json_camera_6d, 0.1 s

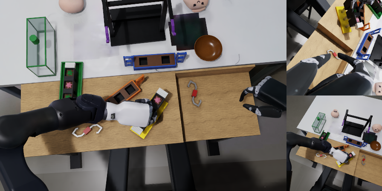R 286 22 799, -61 21 77, -56 -80 -22, 13, tips -3 99 166, -4 132 183, -15 93 120, -33 96 122, -55 97 120. L 19 52 918, 40 -27 88, 86 44 -25, 35, tips -1 107 159, -1 165 168, 8 104 106, 27 105 107, 46 109 109. Camera 1014, 0 -23 -97
{"right": {"position": [0.286, 0.022, 0.799], "rotation": [-0.565, 0.563, -0.603, -0.561, -0.798, -0.220], "gripper": 0.013, "thumb": [-0.003, 0.099, 0.166], "index": [-0.004, 0.132, 0.183], "middle": [-0.015, 0.093, 0.120], "ring": [-0.033, 0.096, 0.122], "little": [-0.055, 0.097, 0.120]}, "left": {"position": [0.019, 0.052, 0.918], "rotation": [0.317, -0.856, -0.408, 0.862, 0.439, -0.253], "gripper": 0.035, "thumb": [-0.001, 0.107, 0.159], "index": [-0.001, 0.165, 0.168], "middle": [0.008, 0.104, 0.106], "ring": [0.027, 0.105, 0.107], "little": [0.046, 0.109, 0.109]}}

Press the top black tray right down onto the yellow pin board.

{"right": {"position": [0.286, 0.022, 0.799], "rotation": [-0.564, 0.564, -0.603, -0.561, -0.798, -0.221], "gripper": 0.018, "thumb": [-0.003, 0.099, 0.166], "index": [-0.004, 0.132, 0.182], "middle": [-0.015, 0.093, 0.120], "ring": [-0.033, 0.096, 0.122], "little": [-0.055, 0.097, 0.120]}, "left": {"position": [0.019, 0.054, 0.921], "rotation": [0.319, -0.856, -0.406, 0.861, 0.441, -0.254], "gripper": 0.000, "thumb": [-0.001, 0.107, 0.159], "index": [-0.001, 0.165, 0.168], "middle": [0.008, 0.104, 0.106], "ring": [0.027, 0.105, 0.107], "little": [0.046, 0.109, 0.109]}}
